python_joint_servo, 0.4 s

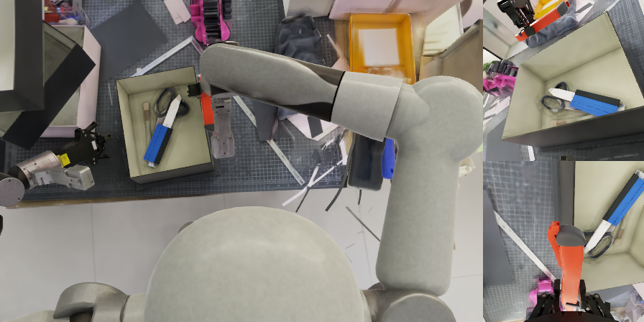R joints 102 11 -107 -80 -5 -24 59, 448 75 164, 18 21 -96, -14 97 19, 24. L joints 39 72 -15 -101 -10 -23 -34, 370 320 91, 52 -63 -58, -81 -15 -57, 0. Camera 126 3 1062, 18 0 -98, -2 -100 0
right.servo_j([1.783, 0.187, -1.868, -1.398, -0.096, -0.421, 1.027])
right.gripper.move(0.024)
left.servo_j([0.674, 1.263, -0.257, -1.759, -0.177, -0.400, -0.591])
left.gripper.move(0.000)

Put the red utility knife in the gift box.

right.servo_j([1.838, 0.152, -1.737, -1.419, 0.009, -0.379, 1.119])
right.gripper.move(0.000)
